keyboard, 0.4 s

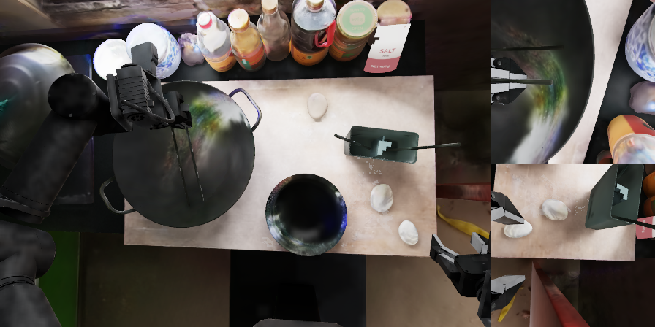R 321 729 -121, -4 88 47, 100 0 8, 68. L -254 753 138, 11 99 -8, 97 -9 23, 5. Camera 871, -14 99 5, 99 14 0

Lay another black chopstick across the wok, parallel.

R> x1 L> f21 x5
